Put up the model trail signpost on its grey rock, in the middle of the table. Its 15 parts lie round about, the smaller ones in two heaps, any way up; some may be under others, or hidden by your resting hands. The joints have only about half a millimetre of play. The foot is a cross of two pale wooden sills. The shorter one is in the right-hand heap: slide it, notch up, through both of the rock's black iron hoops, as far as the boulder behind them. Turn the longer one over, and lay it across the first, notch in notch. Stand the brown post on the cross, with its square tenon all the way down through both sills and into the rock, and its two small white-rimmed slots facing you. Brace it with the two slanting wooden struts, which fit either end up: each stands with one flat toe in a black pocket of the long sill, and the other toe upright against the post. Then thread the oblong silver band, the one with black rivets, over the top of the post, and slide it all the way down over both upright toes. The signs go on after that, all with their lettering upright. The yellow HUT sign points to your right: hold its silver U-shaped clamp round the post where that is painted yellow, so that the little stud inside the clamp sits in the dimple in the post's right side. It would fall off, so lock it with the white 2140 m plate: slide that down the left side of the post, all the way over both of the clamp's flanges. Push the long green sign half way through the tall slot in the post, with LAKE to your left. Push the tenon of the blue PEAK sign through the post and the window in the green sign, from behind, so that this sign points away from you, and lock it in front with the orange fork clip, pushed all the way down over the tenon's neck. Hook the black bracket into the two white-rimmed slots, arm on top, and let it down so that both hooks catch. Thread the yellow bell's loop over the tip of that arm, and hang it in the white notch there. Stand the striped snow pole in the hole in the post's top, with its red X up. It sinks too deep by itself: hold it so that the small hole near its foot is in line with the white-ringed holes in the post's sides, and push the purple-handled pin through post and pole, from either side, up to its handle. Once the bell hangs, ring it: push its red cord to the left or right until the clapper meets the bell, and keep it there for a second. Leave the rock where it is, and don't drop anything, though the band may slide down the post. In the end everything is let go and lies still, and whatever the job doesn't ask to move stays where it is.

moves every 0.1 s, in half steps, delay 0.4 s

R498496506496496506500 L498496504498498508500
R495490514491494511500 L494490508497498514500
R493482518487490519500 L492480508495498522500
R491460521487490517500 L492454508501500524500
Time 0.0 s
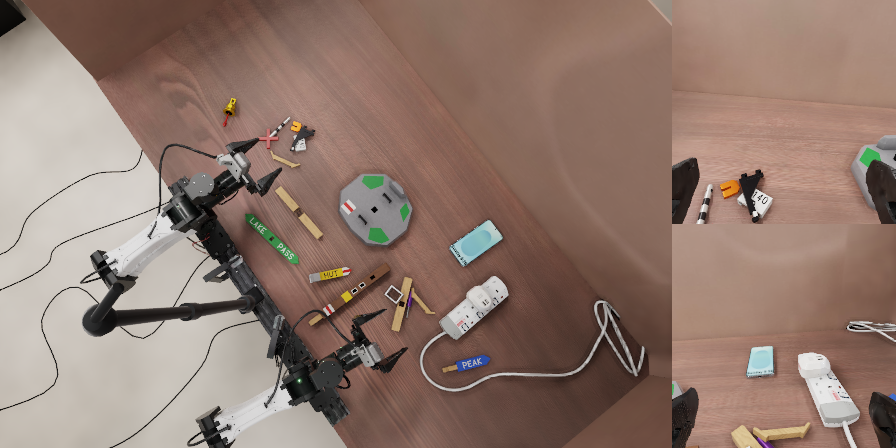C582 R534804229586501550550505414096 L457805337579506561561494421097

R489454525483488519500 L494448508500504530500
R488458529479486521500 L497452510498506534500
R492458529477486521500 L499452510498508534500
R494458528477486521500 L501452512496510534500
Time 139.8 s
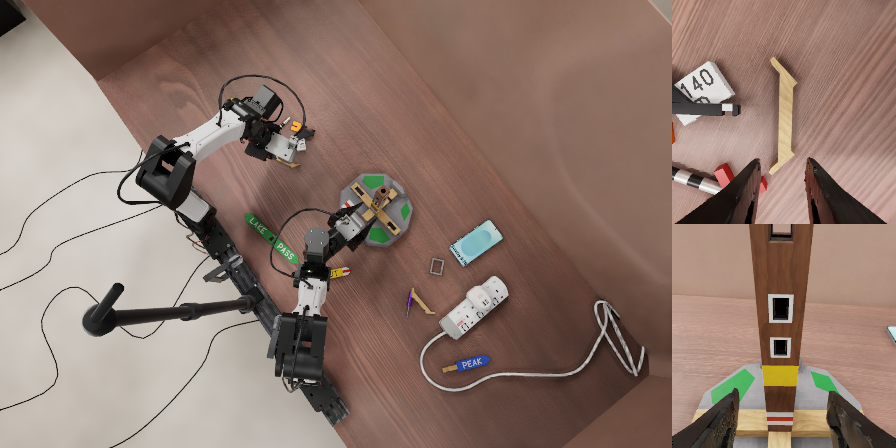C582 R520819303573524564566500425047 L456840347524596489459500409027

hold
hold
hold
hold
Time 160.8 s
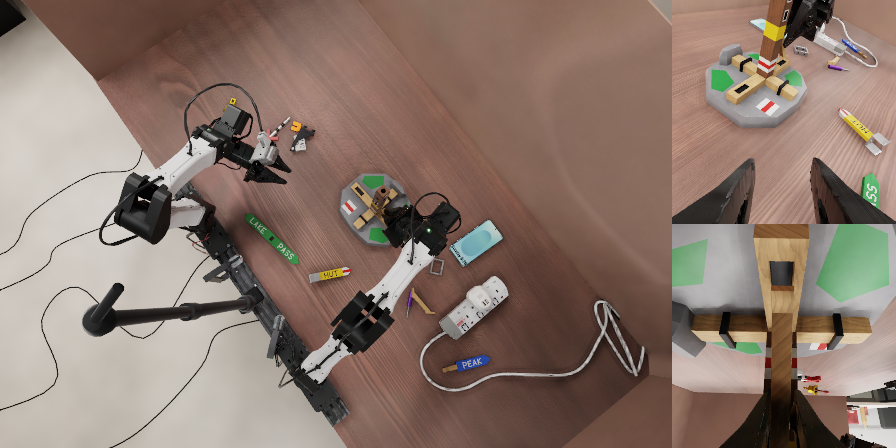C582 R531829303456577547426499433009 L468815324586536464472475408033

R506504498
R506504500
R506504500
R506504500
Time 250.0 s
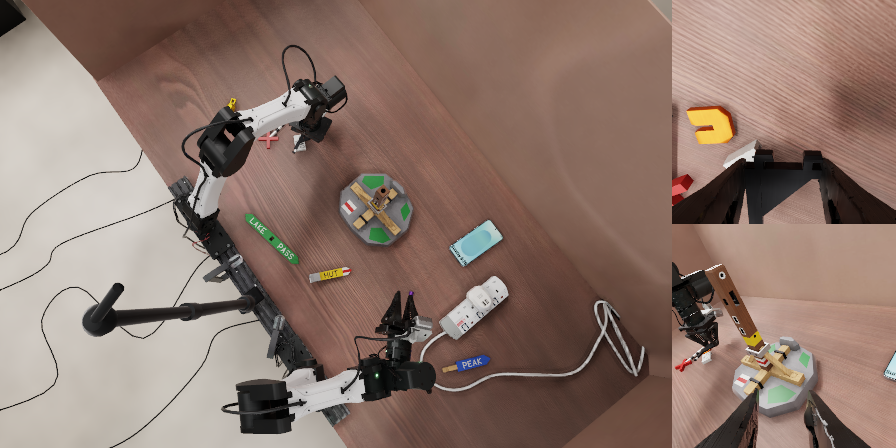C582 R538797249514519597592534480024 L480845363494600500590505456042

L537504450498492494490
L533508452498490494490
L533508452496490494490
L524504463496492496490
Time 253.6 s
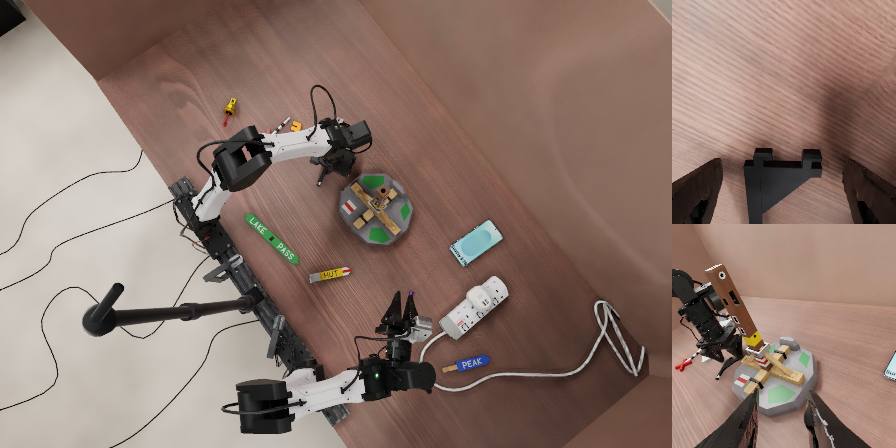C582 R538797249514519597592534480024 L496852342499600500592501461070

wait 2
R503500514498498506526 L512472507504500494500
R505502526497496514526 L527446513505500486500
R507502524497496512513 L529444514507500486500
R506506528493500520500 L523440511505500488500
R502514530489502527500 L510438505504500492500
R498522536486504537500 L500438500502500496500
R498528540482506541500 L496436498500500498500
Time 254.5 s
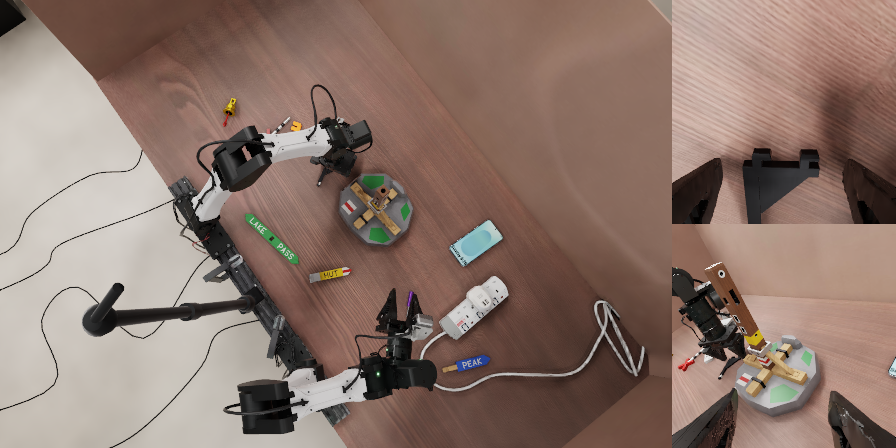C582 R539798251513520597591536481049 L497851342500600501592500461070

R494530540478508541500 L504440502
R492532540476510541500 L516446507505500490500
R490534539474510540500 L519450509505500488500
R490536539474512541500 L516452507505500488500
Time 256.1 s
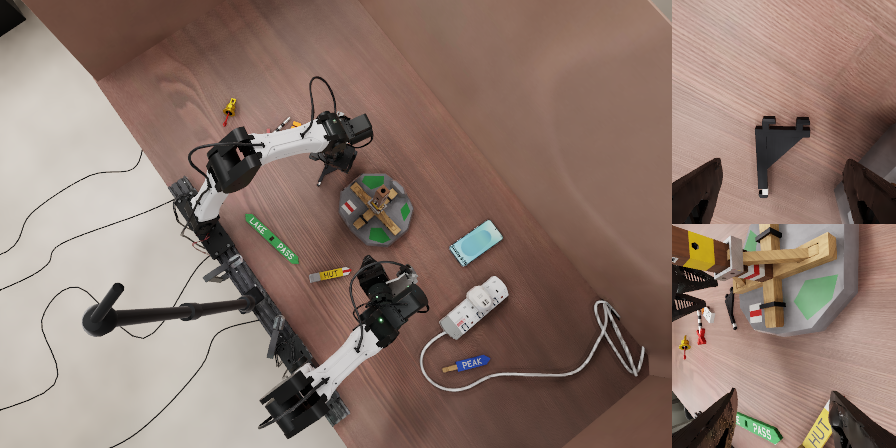C582 R520821269485569571540570440050 L496841342500600501592500461070

R466532498450516505500
R468530496450516503500
R467526492452514497500
R469524490452514493500
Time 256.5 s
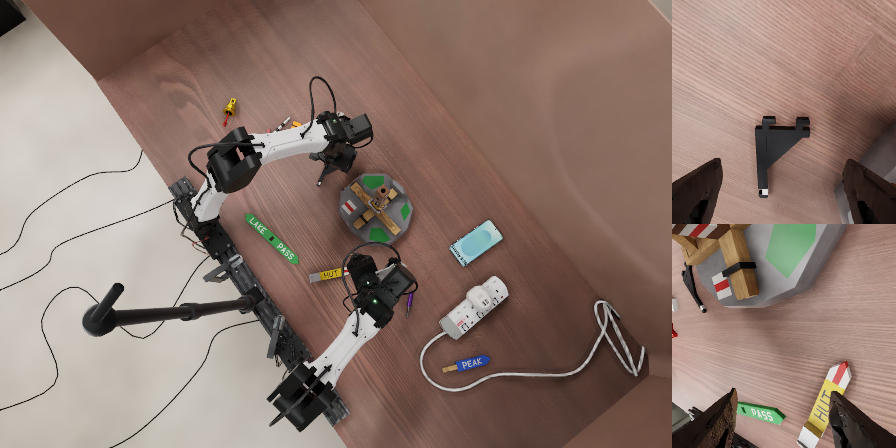C582 R512828270478582553530557424050 L496841342500600501592500461070

R473520485453514487500
R479518485455514484500
R493512490469512486500
R500512494477510483500
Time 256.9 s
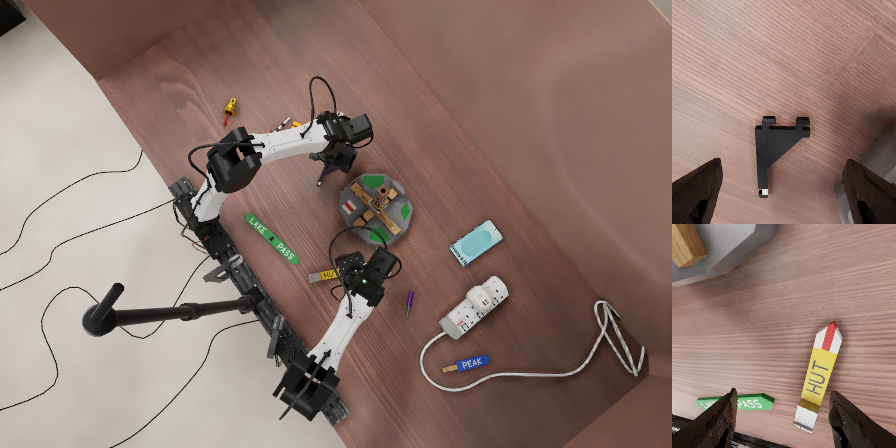C582 R503832268476592530526536410050 L496841342500600501592500461070

R498514492479508485500
R496510496481504487500
R500512498485504489500
R502512500489502491500
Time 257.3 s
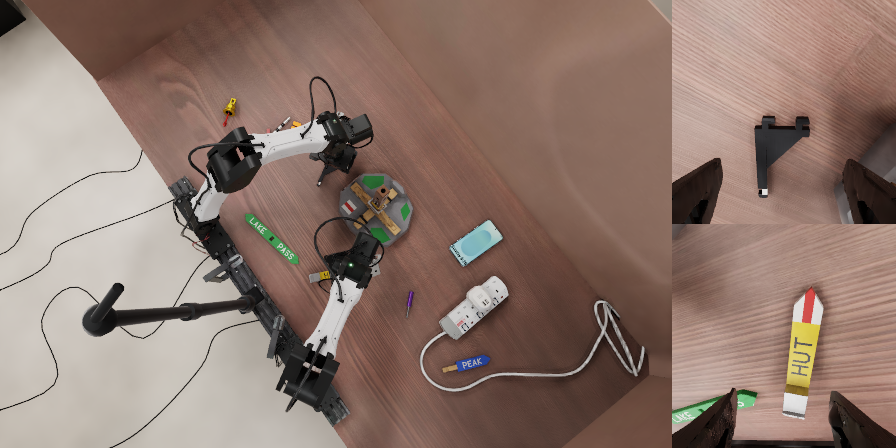C582 R498835266480597511523516404050 L496841342500600501592500461070

R500516500489502491500
R498518500490502493500
R498520498490502493500
R500516496492502492500
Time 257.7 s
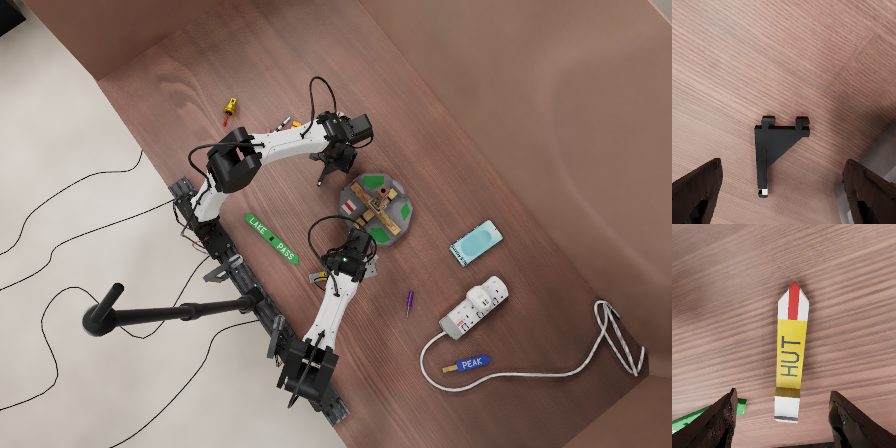C582 R497837264483599503522507403050 L496841342500600501592500461070

R500512496494500494500
R500510498494500494500
R500510498496500494500
R500510498496500494500
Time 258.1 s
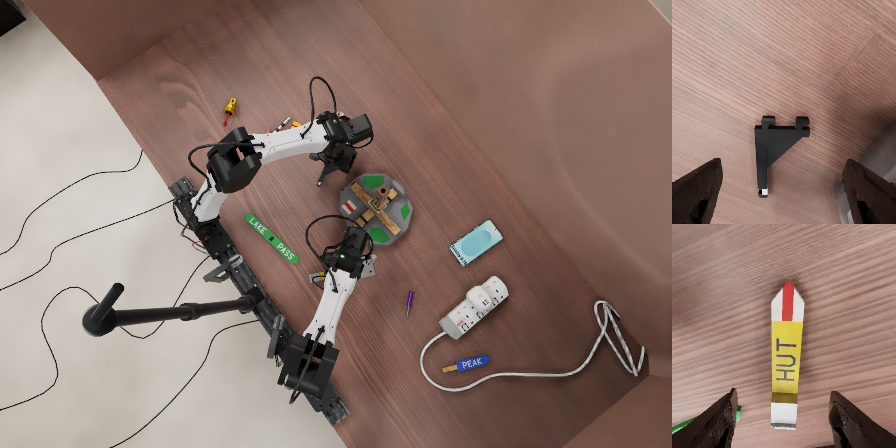C582 R496839264485599500521503402050 L496841342500600501592500461070

R502510498496500496500
R502508494
R500506496
R500502498
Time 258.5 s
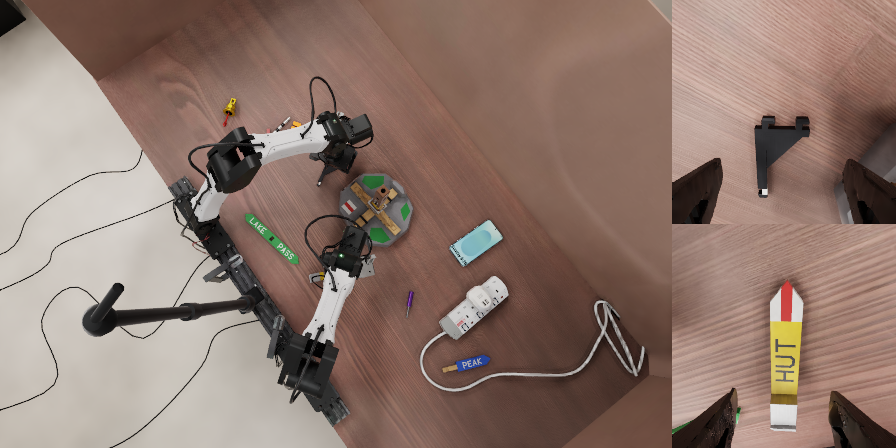C582 R496839264486599499521502402050 L496841342500600501592500461070

hold
hold
hold
R498512498
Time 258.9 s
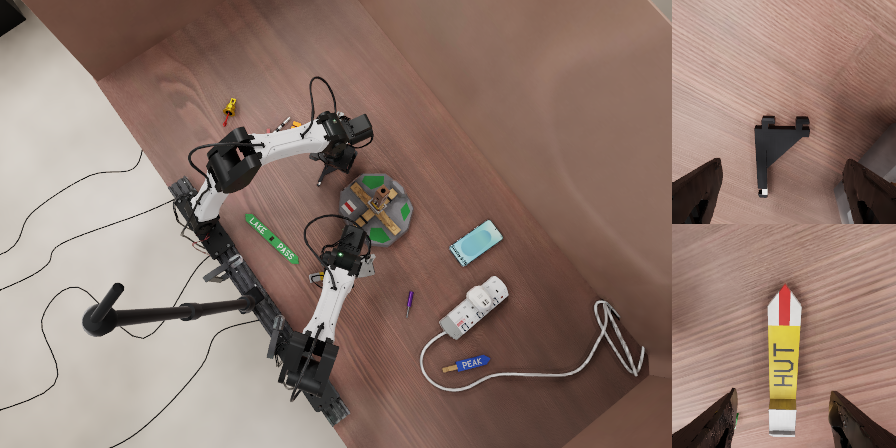C582 R496840264487599498521500402050 L496841342500600501592500461070

R498524498
R496530496
R496530494
R496528496
R496526496
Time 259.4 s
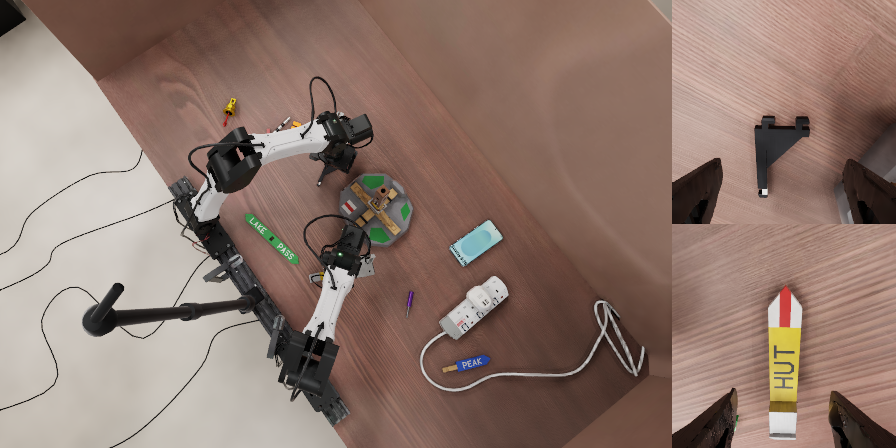C582 R496841264488599498521501402050 L496841342500600501592500461070

R496516496
R496514498
R498514500
R498512498
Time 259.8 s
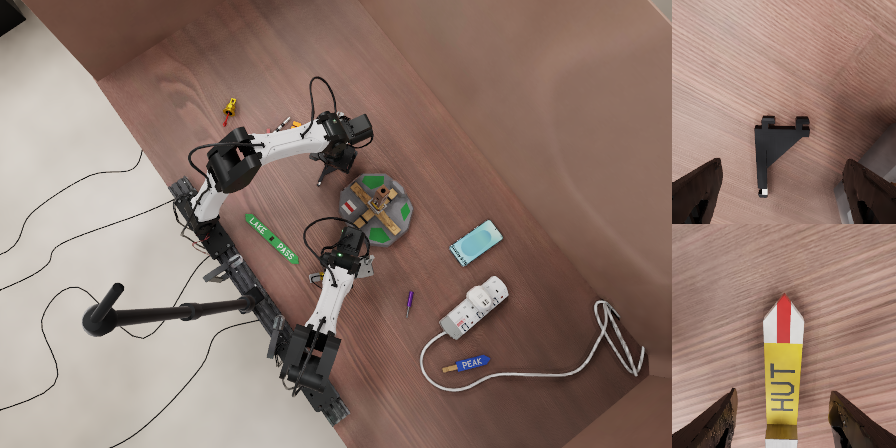C582 R496846263488599498521500402050 L496841342500600501592500461070

R496512496
R496514500
R496514498
R498512496
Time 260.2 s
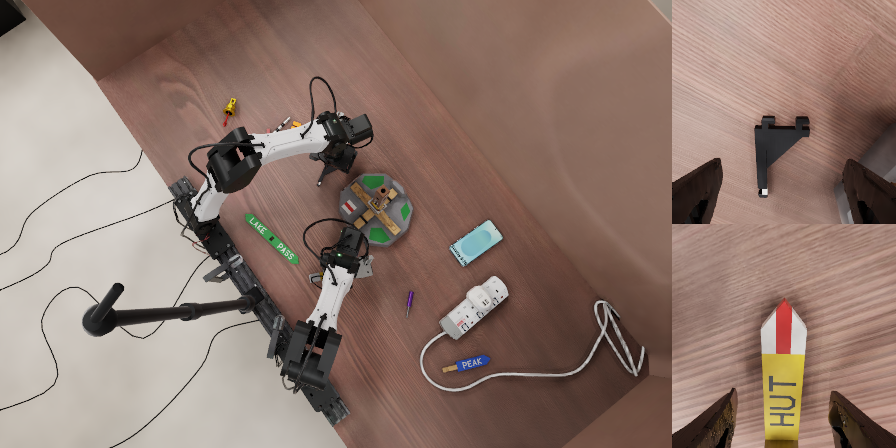C582 R496848263488599497521500402050 L496841342500600501592500461070

R498508498
R498504500
hold
hold
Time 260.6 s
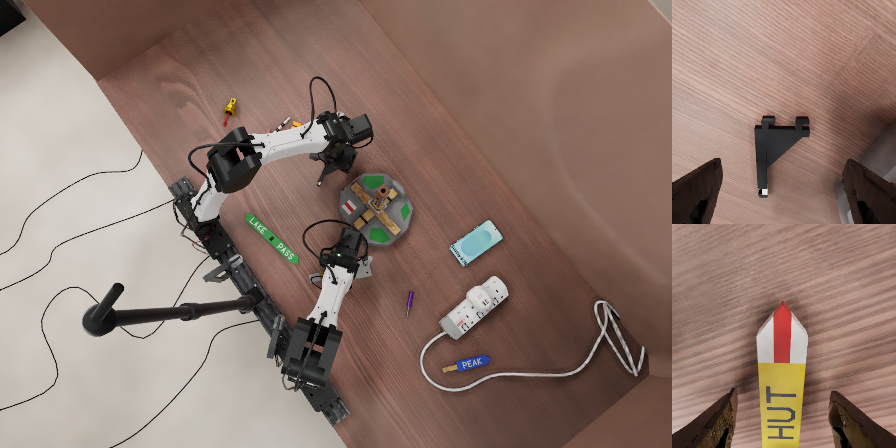C582 R495851263488599497521500402050 L496841342500600501592500461070

hold
R500500500500500500461
R500500500500500500461
R500500500500500500481
R500500500500500500491
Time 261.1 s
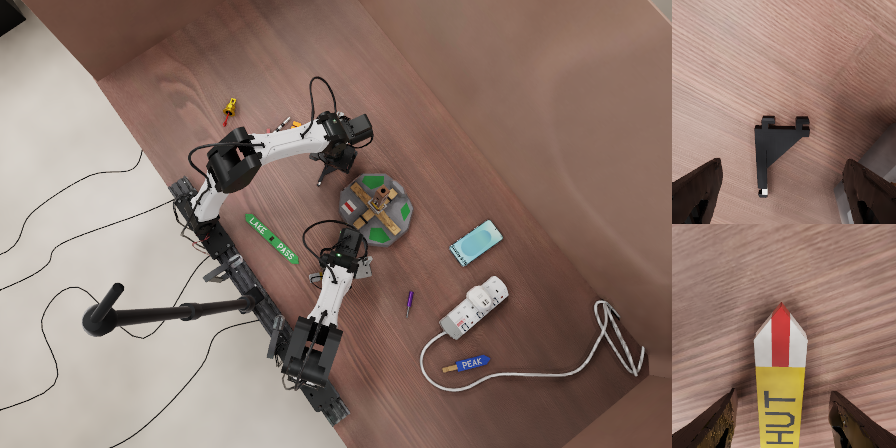C582 R495851263488599497521500402050 L496841342500600501592500461070

R500500500500500500491
R500500500500500500491
hold
hold
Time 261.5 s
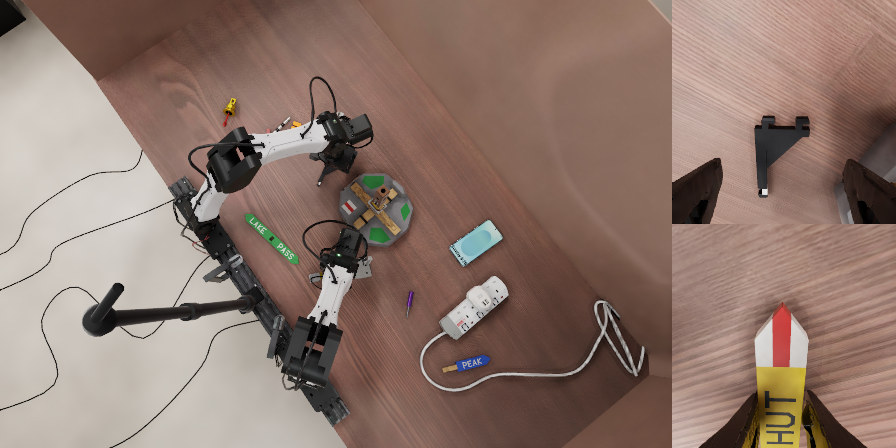C582 R495851263488599497521500402021 L496841342500600501592500461070

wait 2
R509476516508502498490 L489512513498504506482
R518452531516502495490 L477524523497508510482
R518454531516502495490 L479522523497508510490
R522440531516504493490 L481508527498518508500
R523434521512506495490 L484492531500528504500
R538426528520510491490 L482484537500540504500
R552422541527516486490 L478480543500546506500
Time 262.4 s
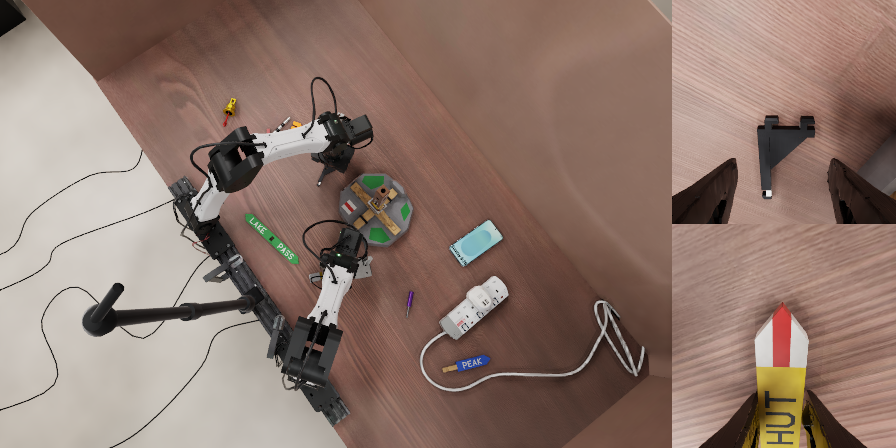C582 R495851264488599498521501402021 L495844342497600499591502459053

R573426550533522482490 L476480545500550508500
R585434555537524478490 L477482547500554508500
R591444549539526476490 L473486548500556508500
R590446539537528476490 L471486548498556508500
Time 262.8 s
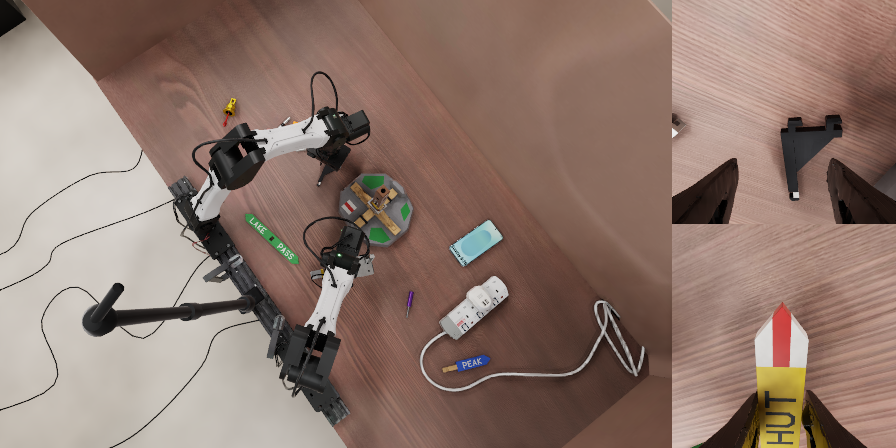C582 R497845265489599502519504402021 L491844344492600497585505448052

R590446527533528478490 L471484546499556510500
R589450517531530478490 L471484546497556510500
R587448513531528478490 L472486544496552508500
R585440511531528478490 L470488544494550508500
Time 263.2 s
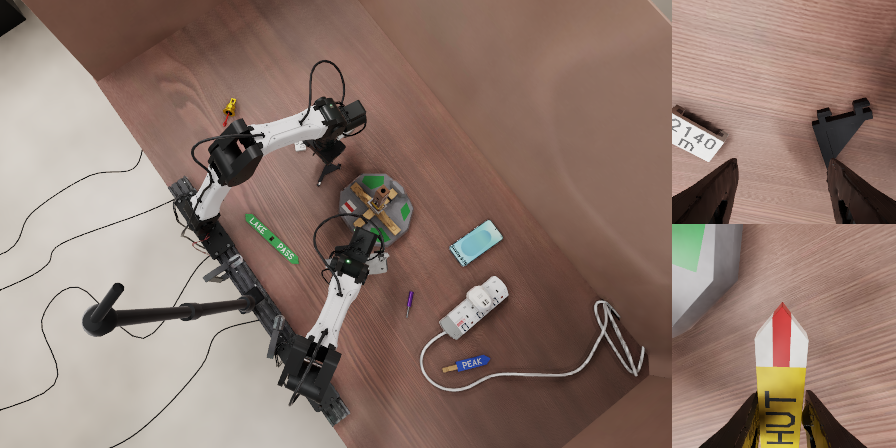C582 R508839273500598519509519402021 L487841348487599496569506428052

R568444506523522483490 L476490537496540506500
R571444508525522481490 L478490533496538506500
R577440512529524478490 L478490531496536506500
R564446504523522483490 L484492529498528504500
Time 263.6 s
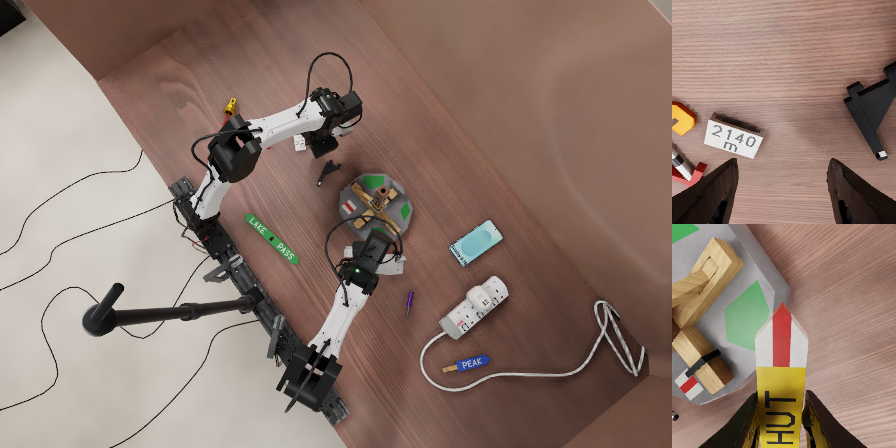C582 R521833278515593535499535406021 L482839353482598495549505413052

R564466500519524485490 L475504523496526506500
R572482506521526483490 L467514516493524510500
R582476505527532478490 L473520520494522508500
R582478497527534480490 L479524525498522504500
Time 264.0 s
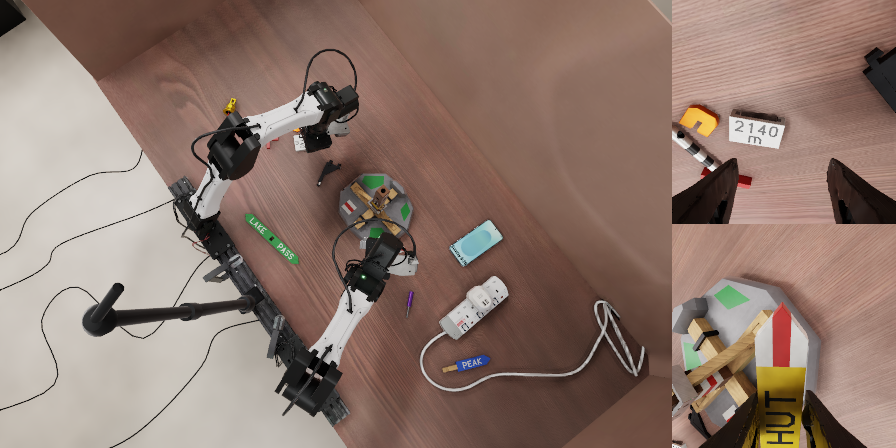C582 R532828282527585545493548412021 L479838355478597495532502405052

R578472492527534480490 L483520521498516502500
R577466488529534480490 L485514515500510504500
R575464484529534482490 L487510511500506504500
R573464478531534482490 L487510511
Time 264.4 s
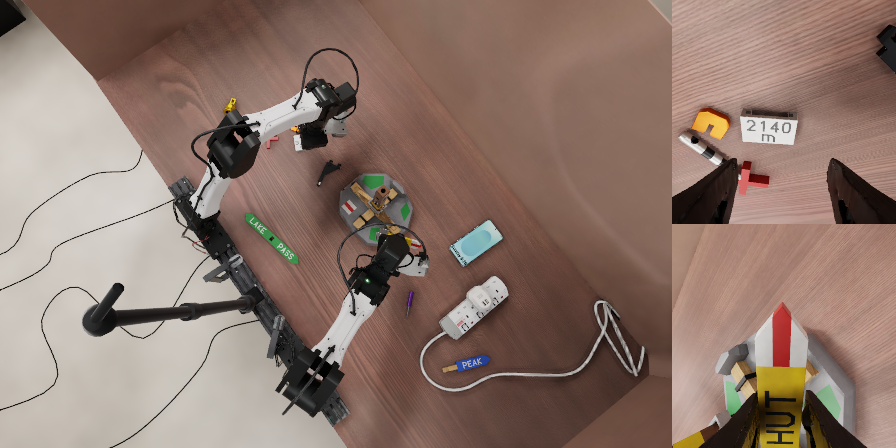C582 R542823286542574553490562422021 L477838357476597495522500402052

R567464476531534482490 L488510509
R561468475531532484490 L488510509
R534488494535524486490 L490508509
R509506514537518486490 L492506506
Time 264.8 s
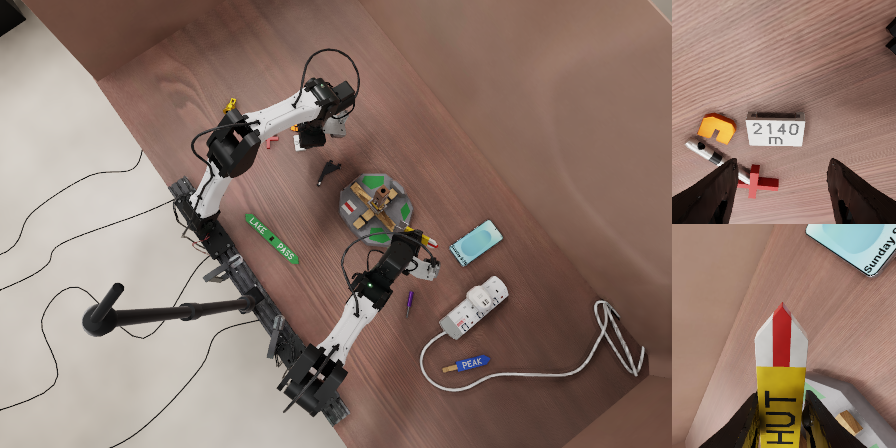C582 R553817287559556558488577438021 L476839358476597496517500401052

R477536519537510490490 L496504502
R457550520534504494490
R468544510522504499490
R472534500518504501490
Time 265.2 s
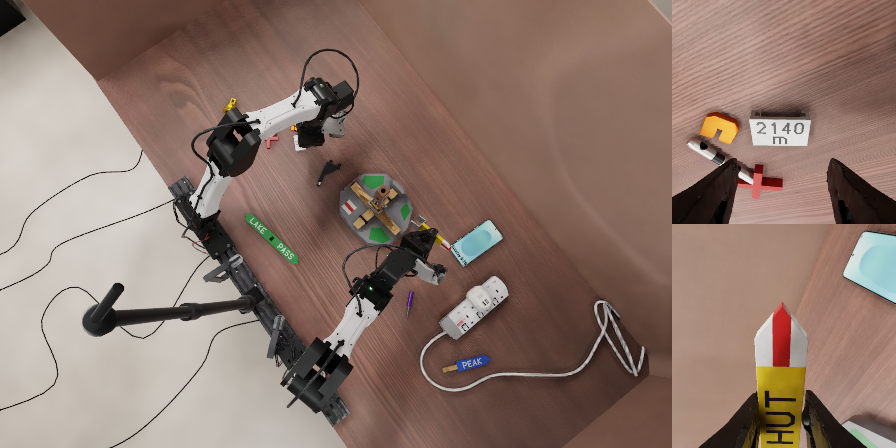C582 R560811288572534560492591459021 L475840359474597496516500401052

R474514497522504497490
R470514498520502497490
R482516497510502499490
R486512493508502502490
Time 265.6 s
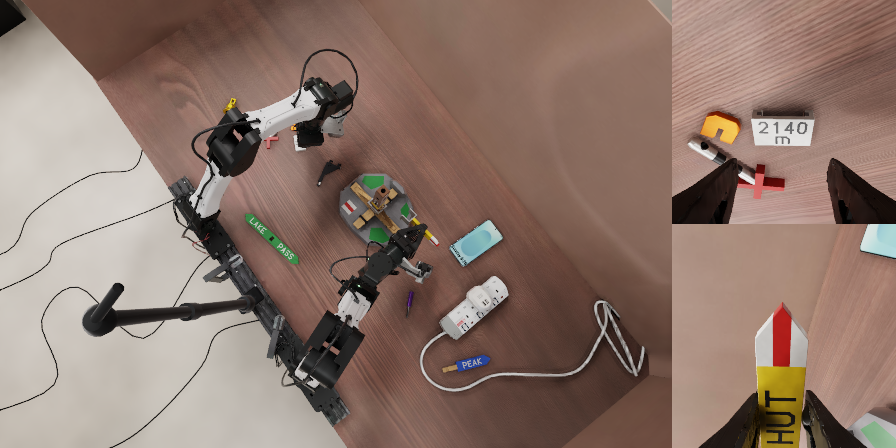C582 R554817291574518565496597477021 L474841359474596496516500401052

R488500493512502499490
R484502495512500499490
R488506497508500500490
R490504495506500500490
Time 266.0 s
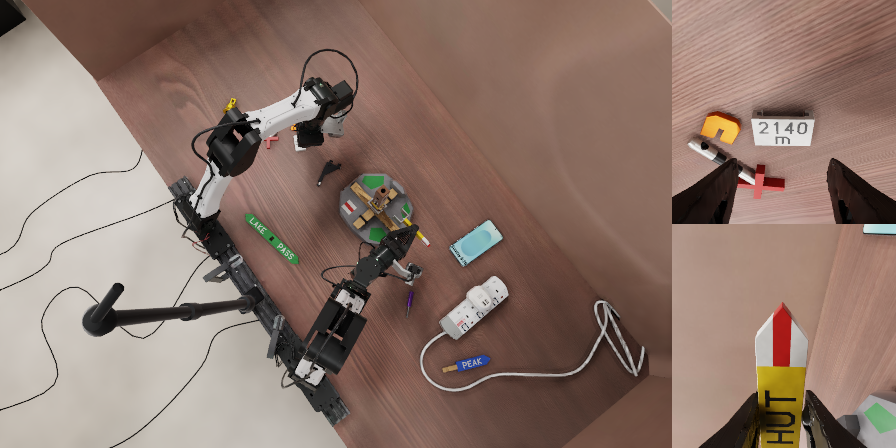C582 R550820291575510566498599487021 L474841359474596496516500401052

R490498493508500498490
R487496491510500497490
R490500493508500498490
R496502496
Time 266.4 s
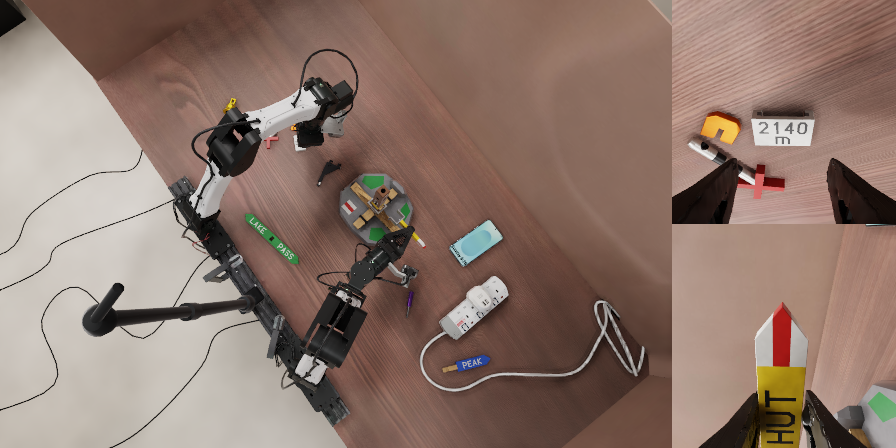C582 R547820291574505567499600493021 L474841359474596496516500401052

hold
hold
R500494500
R500494500
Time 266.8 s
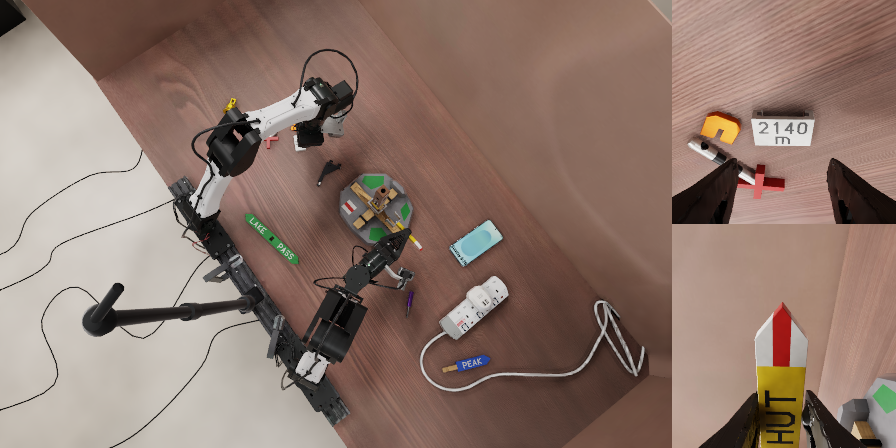C582 R545820289574501567500600499021 L474841359474596496516500401052

R500496500
R500496500
hold
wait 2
L500506500
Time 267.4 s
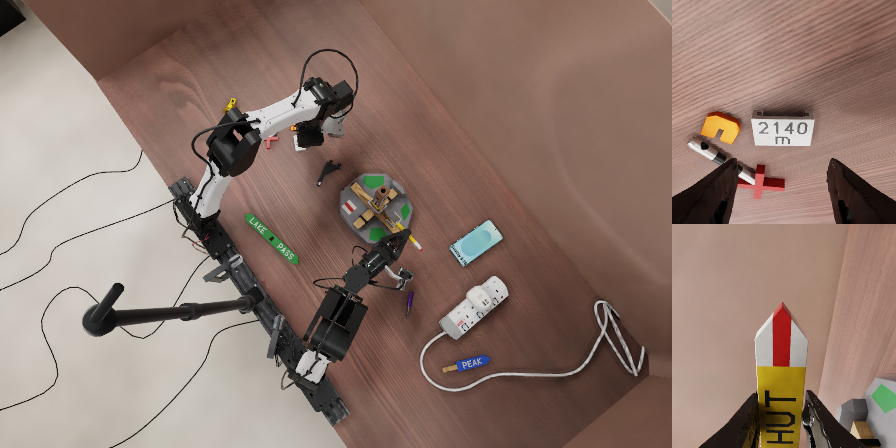C582 R545820289574501567500600499021 L474841359474596496516500401052

L498512500
L496514500
L496514500
L496514500
L496514500
L496514500
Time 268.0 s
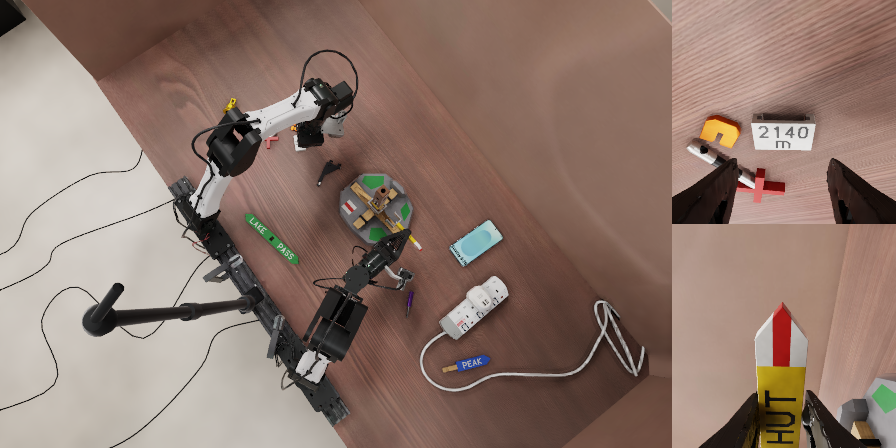C582 R545820289574501567500600499021 L474842359474597496516500401052

L496514500
L496516500
L494514500
L494514500
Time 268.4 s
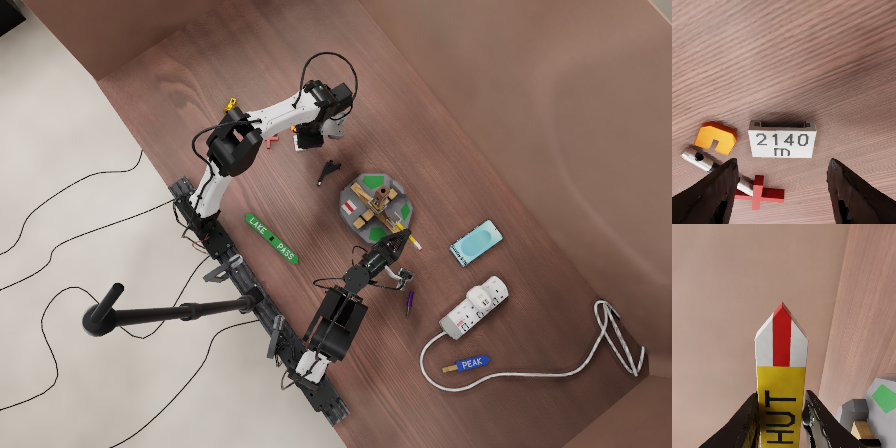C582 R545820289574501567500600499021 L474844359475597497516501401052

L494512502
L496512502
L496510500
L496510500
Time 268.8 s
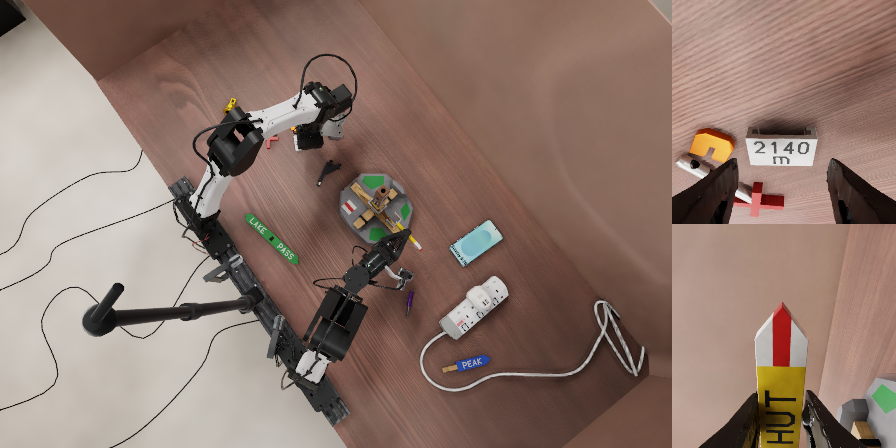C582 R545820289574501567500600499021 L474846359475597497516501401052

L496510500
L496508500
L496508500
L496508500
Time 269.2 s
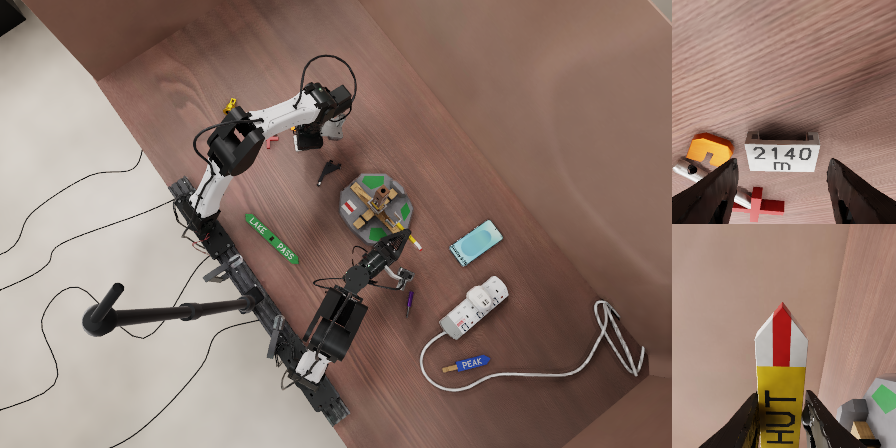C582 R545820289574501567500600499021 L474847359475597497516501401052

L496510502
L494512500
L494514500
L494514500
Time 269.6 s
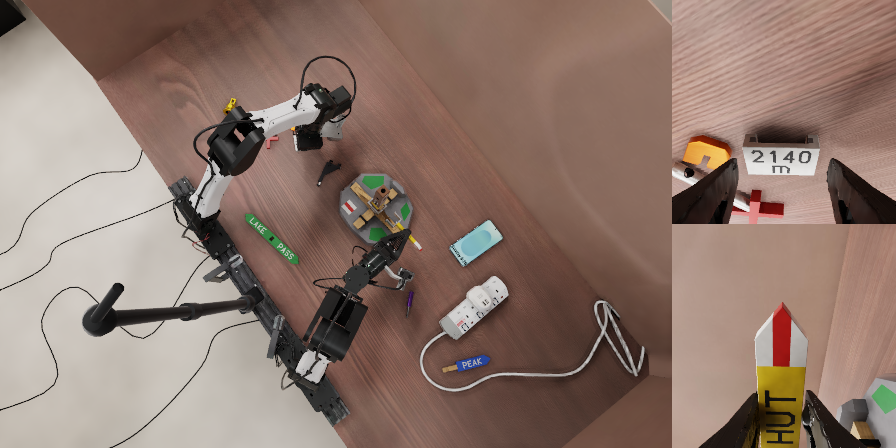C582 R545820289574501567500600499021 L474848359475597497516501401052

L494516502
L494516500
L494516500
L496510500
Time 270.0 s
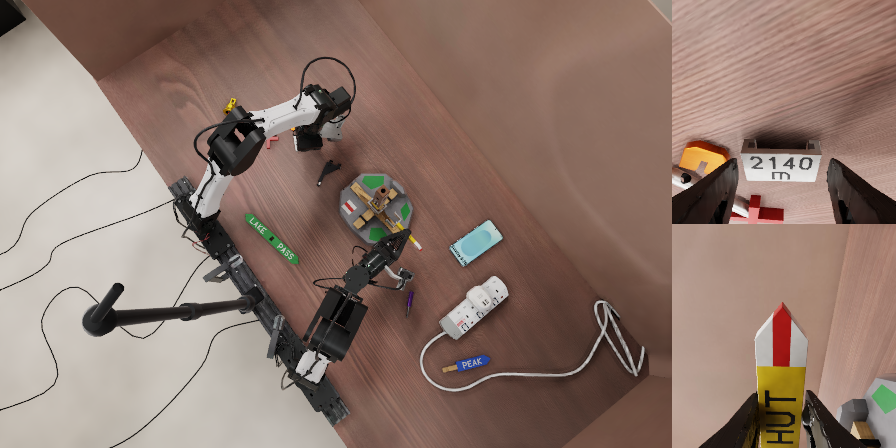C582 R545820289574501567500600499021 L473849359475597497516501401052

L496506500
L496504502
L496504502
L498504502
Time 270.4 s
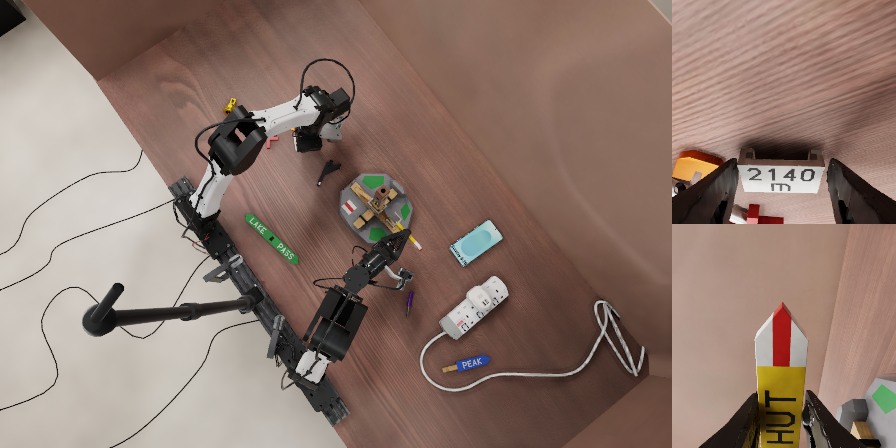C582 R545820289574501567500600499021 L473851359475597496516501401052

hold
hold
hold
hold
L500500500500500500483
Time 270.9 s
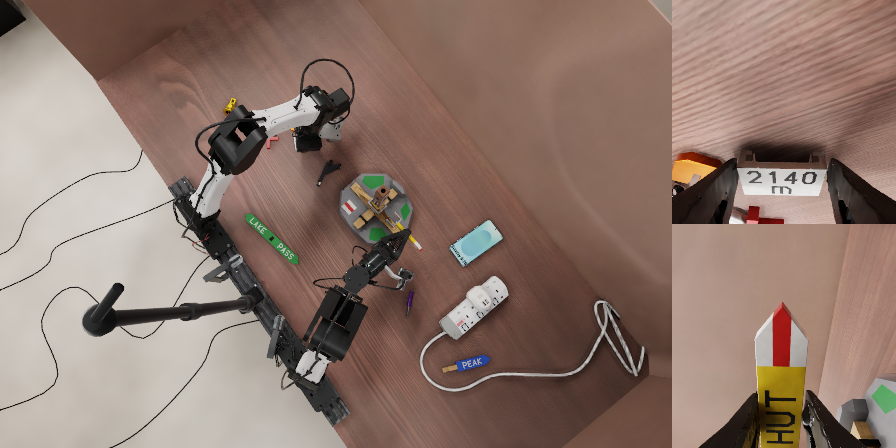C582 R545820289574501567500600499021 L473851359474597496516500401052

L500500500500500500483
L500500500500500500490
L500500500500500500490
L500500500500500500490
hold
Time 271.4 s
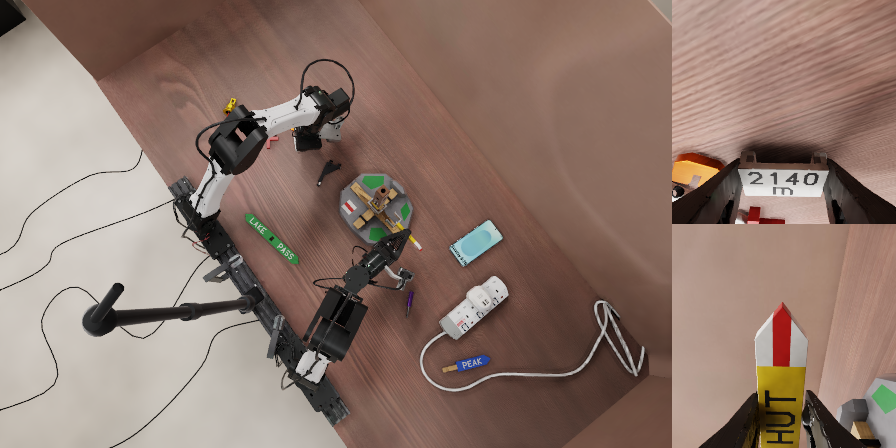C582 R545820289574501567500600499021 L473852359474596496516500401046

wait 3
R487498517 L512474507504500494490
R474498532 L525448515507500488490
R479498527 L531436508507500486490
R497498516 L532424500507502486490
R510502505500506500490 L533430482501502478490
R508502506 L540436472498500470490
R508502508 L558442467498500458490
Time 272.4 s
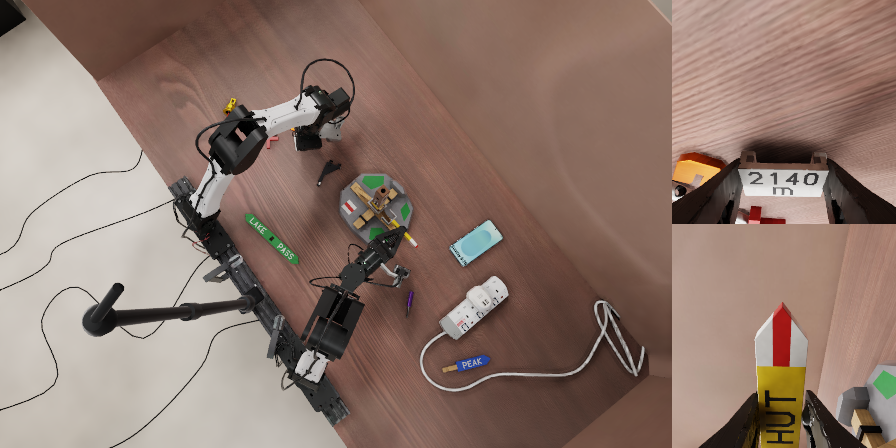C582 R541820292573500568500600499021 L473851359474597497516501401046

R504506506 L568456464495500450490
R502508504 L574460462493502446490
R500510502 L572456458491502446490
R500510502 L572446456491504446490
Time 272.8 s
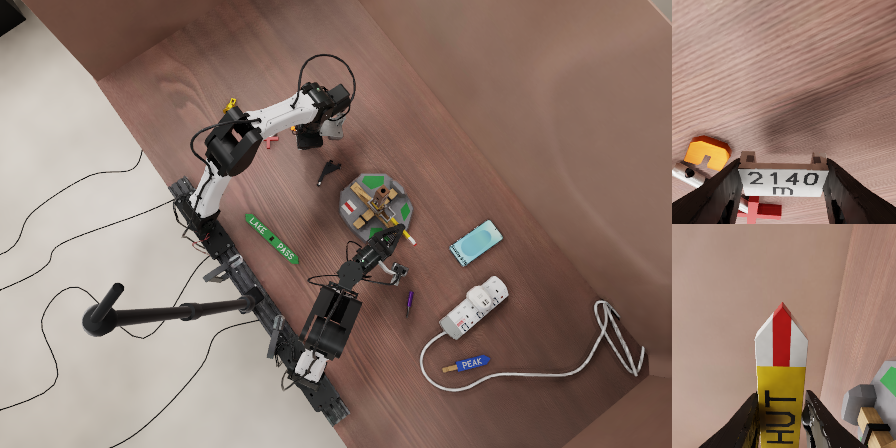C582 R541819292574499567501600500021 L476846358481598496517499401046

R500508502 L574440454491506444490
L571434452491508442490
L567430448491510444490
L563426444489512445490
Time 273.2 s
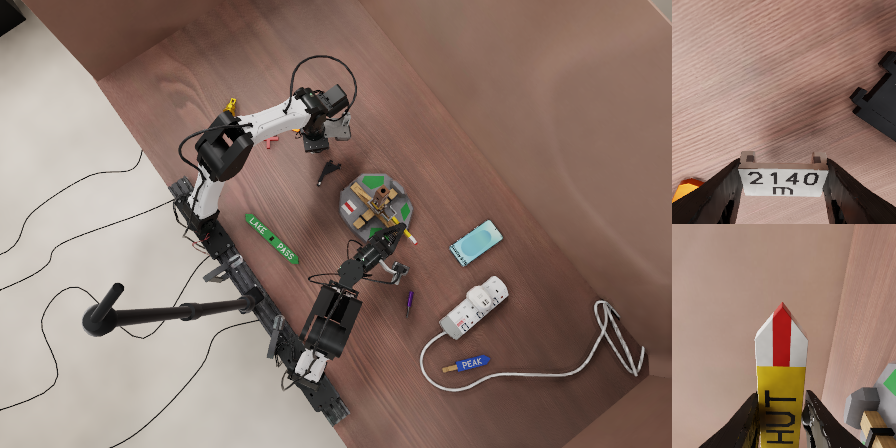C582 R542819293575499566501600500021 L485845355505600495516494401046

L561420445489514445490
L555416441489516447490
L553412439489518447490
L546408435489520447490
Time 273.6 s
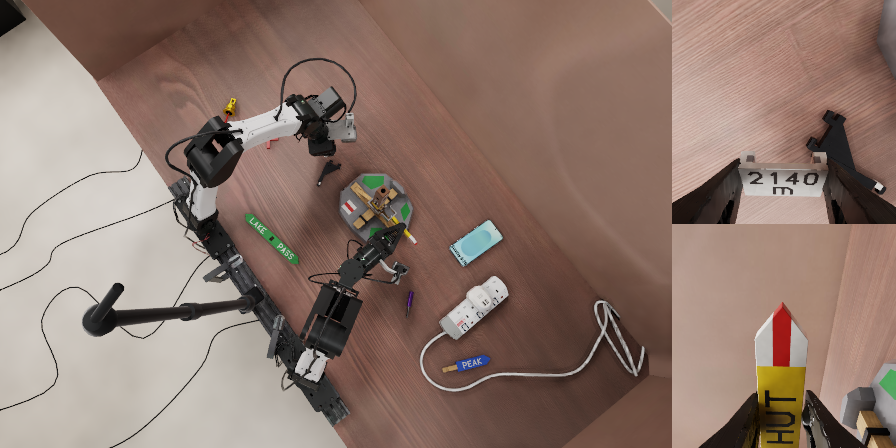C582 R542820293575500566500600500021 L495841352531595492510489401046

L540406432489522447490
L532404428489524447490
L526400426491526448490
L518400423491528450490
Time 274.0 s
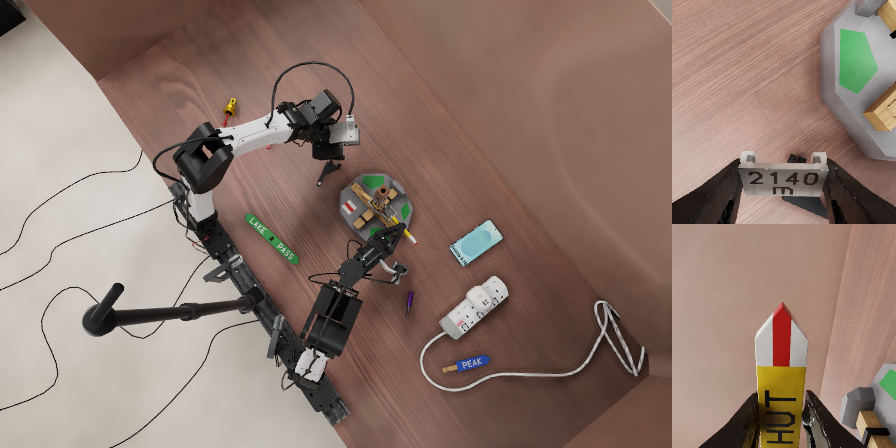C582 R542820293575500566500600499021 L503834347554583488500486401046

L514398421493530450490
L506400420493532450490
L497404418493532454490
L494424432492526466490
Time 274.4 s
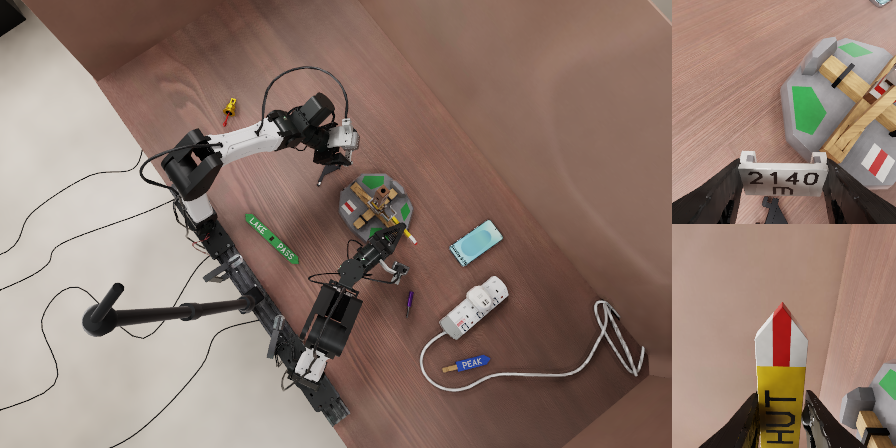C582 R542820293575500566500600499021 L509824340572567481487486402046

L490430436492524470490
L489434441494524472490
L487436443497522474490
L487438447499522476490
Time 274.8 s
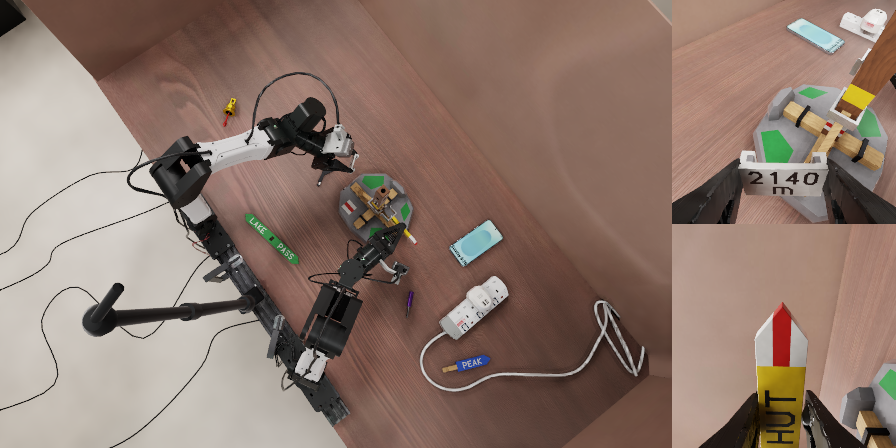C582 R542820293575500566500600499021 L510814333582549472473491404046

L487442451499520478490
L487448455499518480490
L488454461497514484490
L488456463497514486490
